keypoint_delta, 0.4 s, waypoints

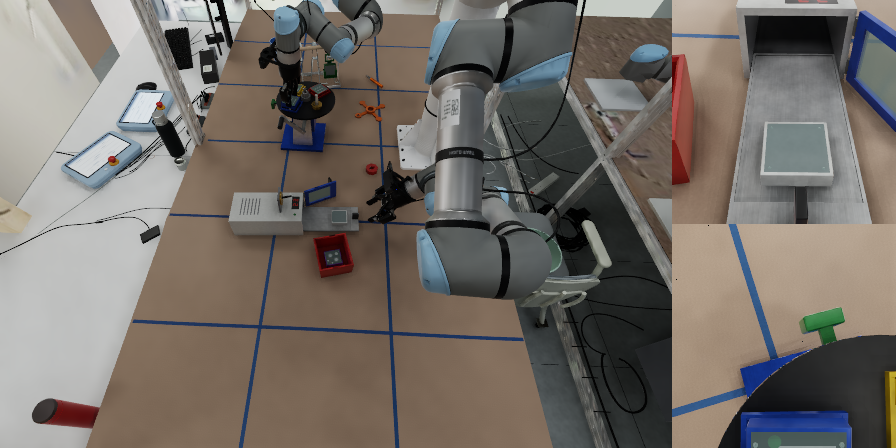R -158 817 1105, -5 99 9, 32 -7 94, 56. L 131 986 708, -71 71 -1, -1 0 100, 72. Camera 1048, 1 83 55, 100 -1 0

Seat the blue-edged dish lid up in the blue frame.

R502506498515497539489502464 L500500500501501505500500496
